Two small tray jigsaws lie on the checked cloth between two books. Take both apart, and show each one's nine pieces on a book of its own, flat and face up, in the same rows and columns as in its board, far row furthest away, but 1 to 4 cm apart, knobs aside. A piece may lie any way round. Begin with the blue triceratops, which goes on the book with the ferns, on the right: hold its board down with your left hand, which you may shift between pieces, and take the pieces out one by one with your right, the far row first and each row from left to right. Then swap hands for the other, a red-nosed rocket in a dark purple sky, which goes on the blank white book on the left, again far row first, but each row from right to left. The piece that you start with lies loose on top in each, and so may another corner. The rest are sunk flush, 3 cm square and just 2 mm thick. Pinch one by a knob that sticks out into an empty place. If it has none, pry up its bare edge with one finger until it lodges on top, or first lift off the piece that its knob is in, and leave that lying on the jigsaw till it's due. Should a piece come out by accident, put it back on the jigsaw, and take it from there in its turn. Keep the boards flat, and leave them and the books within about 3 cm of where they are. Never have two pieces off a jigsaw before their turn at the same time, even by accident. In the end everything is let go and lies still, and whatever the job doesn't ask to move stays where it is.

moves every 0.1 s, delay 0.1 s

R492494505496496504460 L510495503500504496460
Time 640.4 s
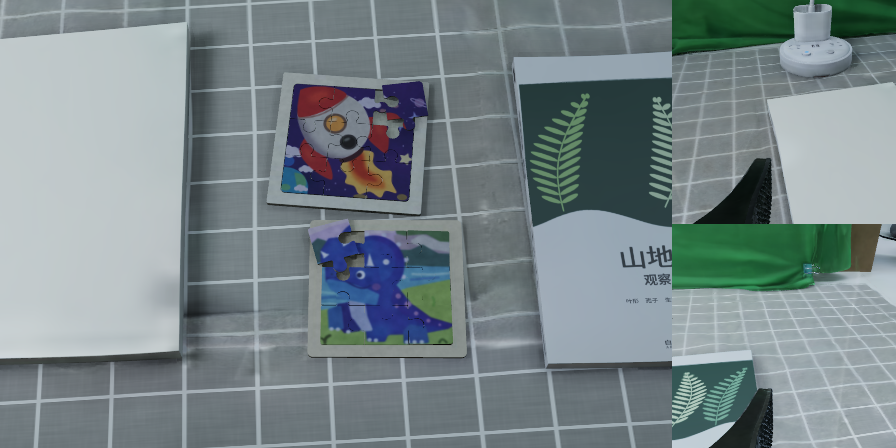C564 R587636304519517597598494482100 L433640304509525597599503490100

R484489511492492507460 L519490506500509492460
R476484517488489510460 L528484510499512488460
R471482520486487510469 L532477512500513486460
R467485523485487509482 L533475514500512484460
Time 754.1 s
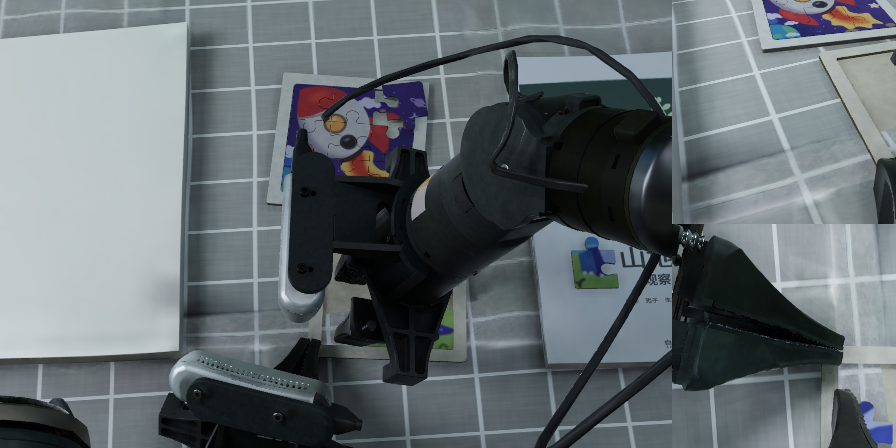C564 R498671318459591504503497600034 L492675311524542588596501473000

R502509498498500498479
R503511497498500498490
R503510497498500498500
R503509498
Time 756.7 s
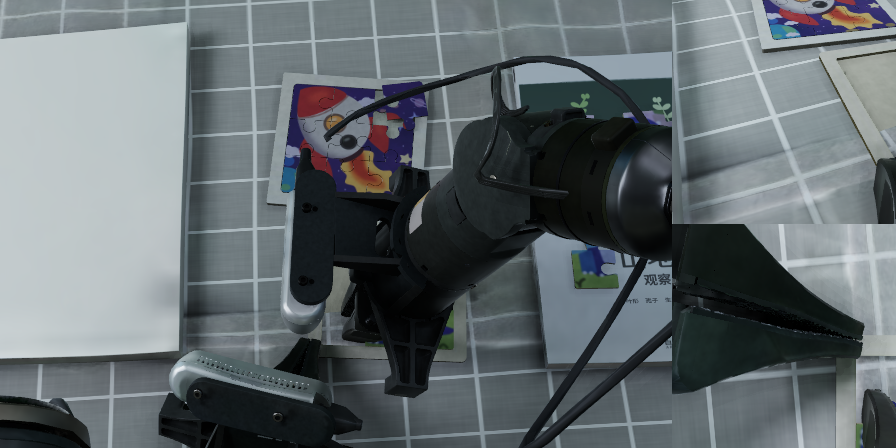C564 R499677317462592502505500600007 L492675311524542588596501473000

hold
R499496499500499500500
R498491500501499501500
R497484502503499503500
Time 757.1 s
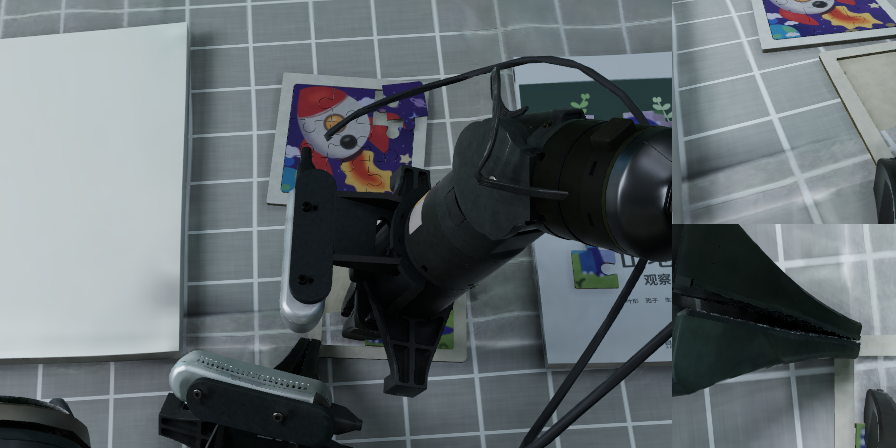C564 R499677317462593502505500600007 L492675311524542588596501473000

R495476503505499505500
R495478504504499504500
R495483505503499504500
R495487506503500503500
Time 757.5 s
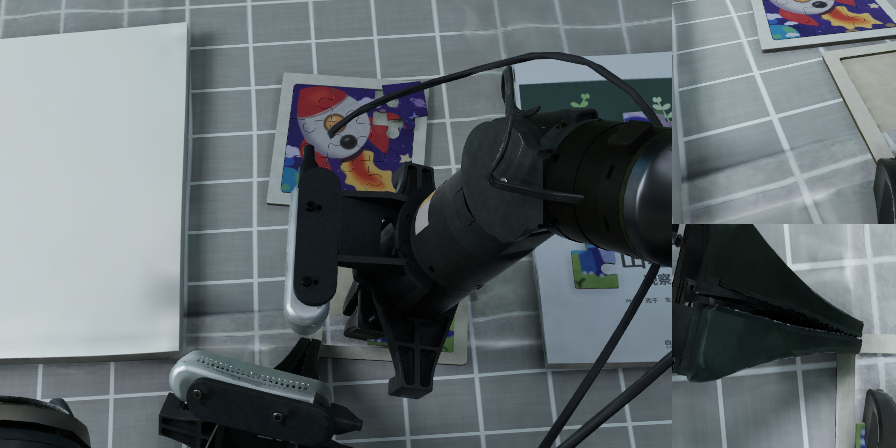C564 R499674316461592502504499600007 L492675311524542588596501473000

R494488507503500503500
R494488507503500503500
R494488507503500503500
R495490506503500503500
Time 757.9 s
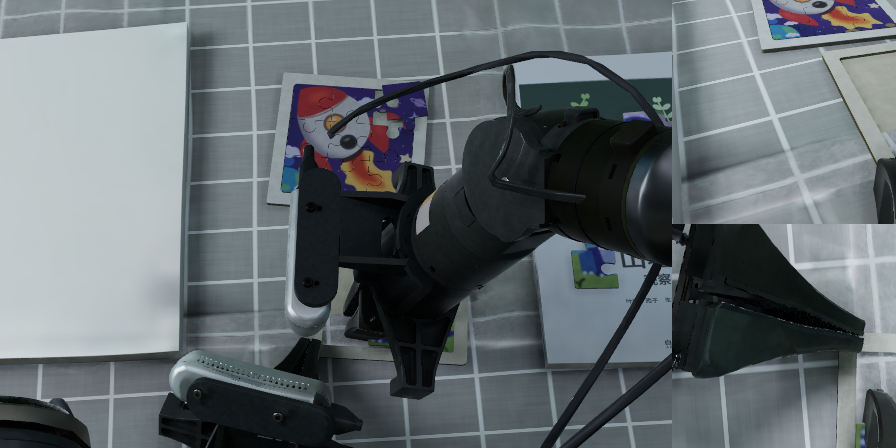C564 R499673316461592503504499600007 L492675311524542588596501473000

R495492505502500502500
R497495504
R498497503
hold
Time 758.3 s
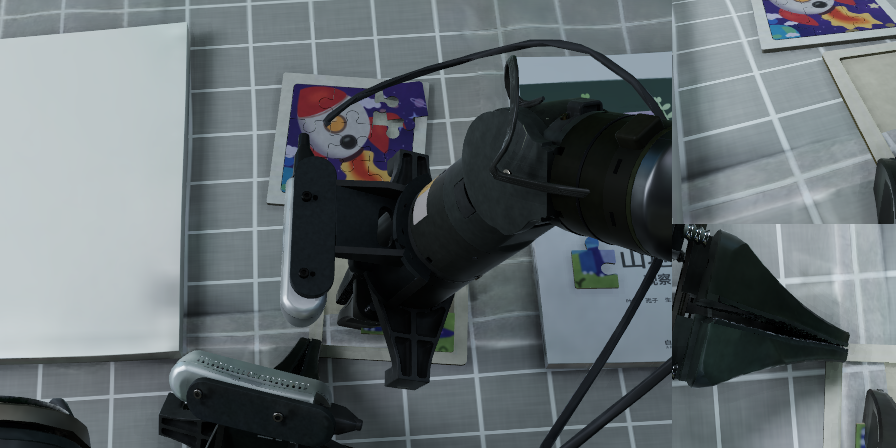C564 R498671318459591504504497600007 L492675311524542588596501473000

hold
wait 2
R513495504
R527490507500498499500
R526491506
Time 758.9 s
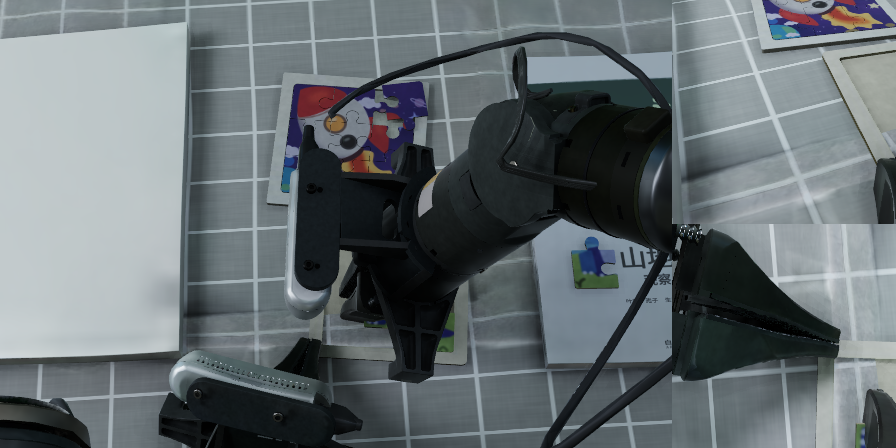C564 R501669320459591505504496600007 L492675311524542588596501473000

R532496504
R538500503499497498500
R544501504499497498500
R532502501
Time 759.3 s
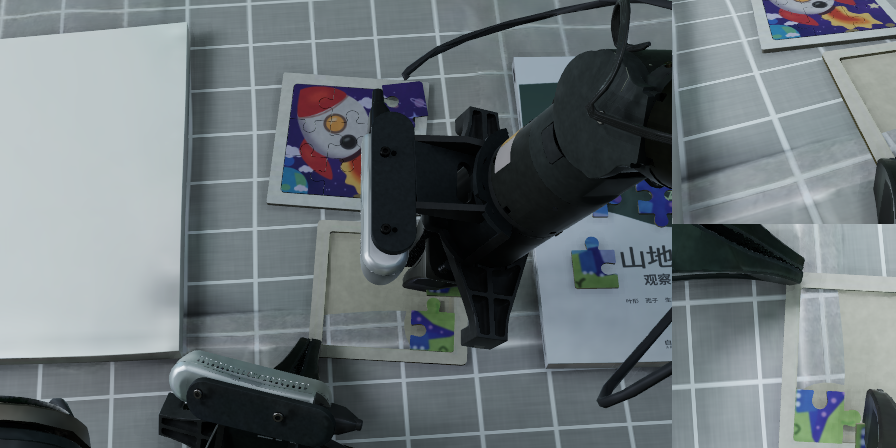C564 R512666323460591505502495600007 L492675311524542588596501473000

R531503500
R534503501
R541503503498498499500
R530503500
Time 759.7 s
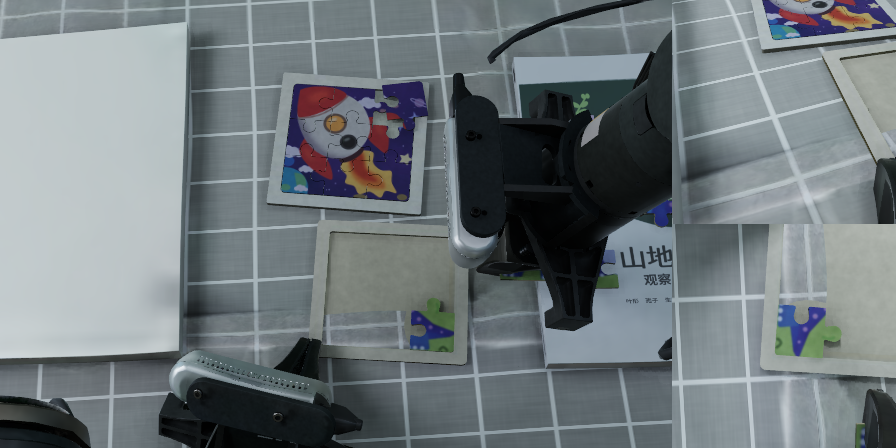C564 R524666325460592505501495600007 L492675311524542588596501473000

R529504499
R534506499
R539507501499498499500
R530506499
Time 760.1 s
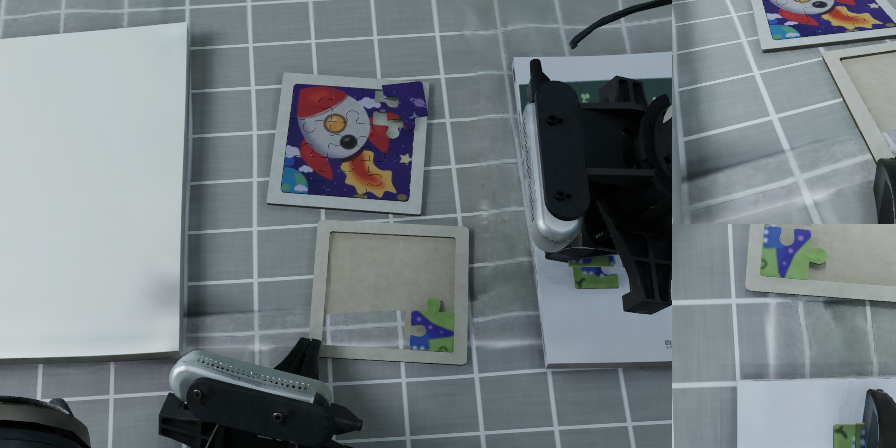C564 R535667327461592504500495600007 L492675311524542588596501473000

R524508497498497499500
R522510496498497499500
R521511495498497499500
R518512494498498499500
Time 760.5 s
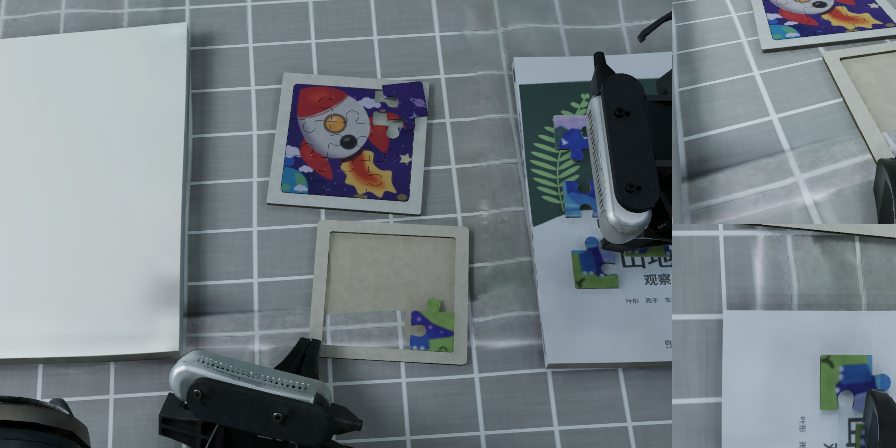C564 R542667329461592505499494600007 L492675311524542588596501473000

R515512493497498499500
R512512493497498499500
R507513492495498499500
R504514490494499499500
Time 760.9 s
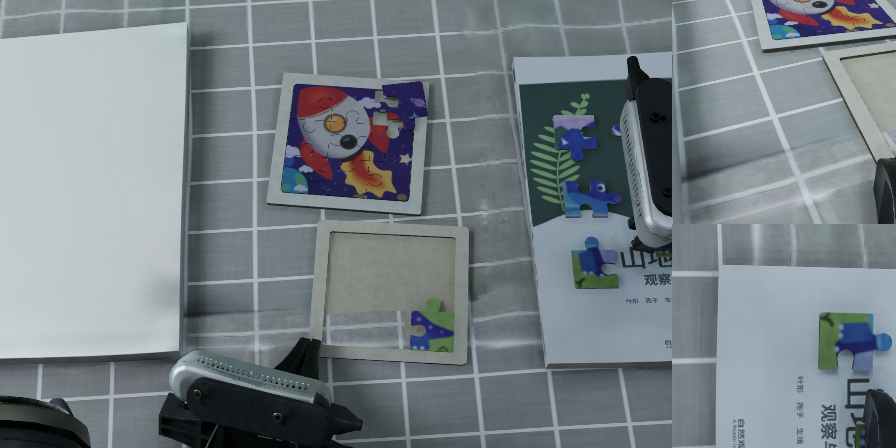C564 R547669329461592505497494600007 L492675311524542588596501473000

R502515489493499499500
R501515490494499499500
R501513490494499499500
R501511491495499499500
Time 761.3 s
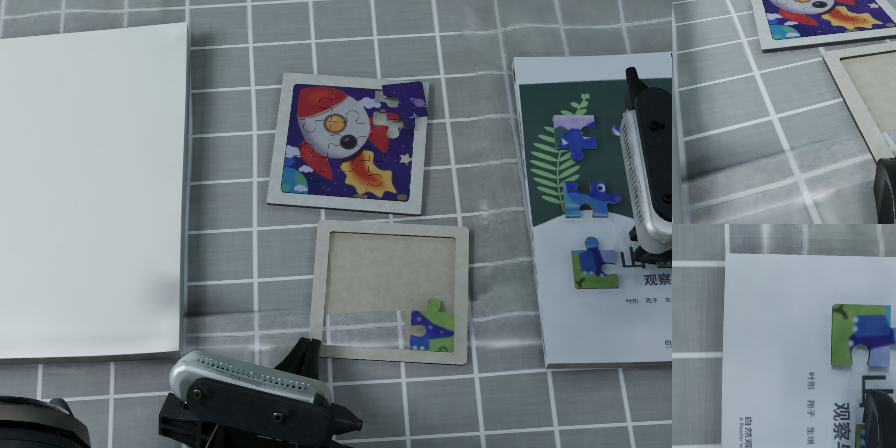C564 R547672328462592501497497600007 L492675311524542588596501473000

R501508492496499499500
R501507493497499500500
R500507493497499500500
R500506493497499500500
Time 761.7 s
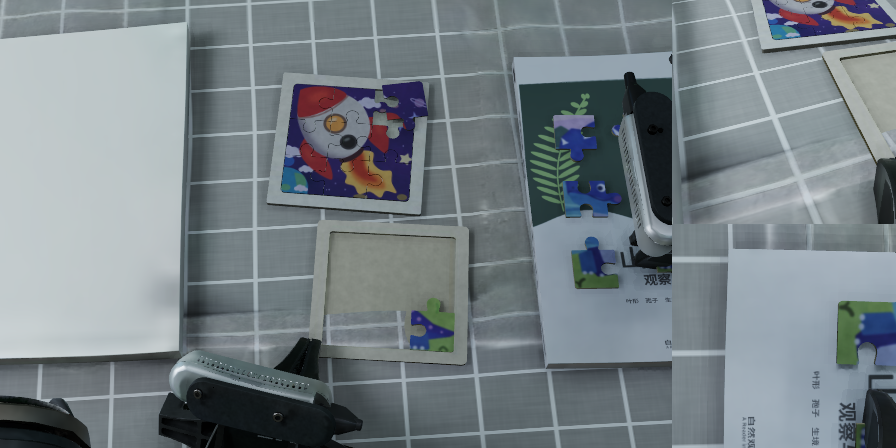C564 R547672328462592500496498600007 L492675311524542588596501473000

R500505494
R500503495
R500502497
hold
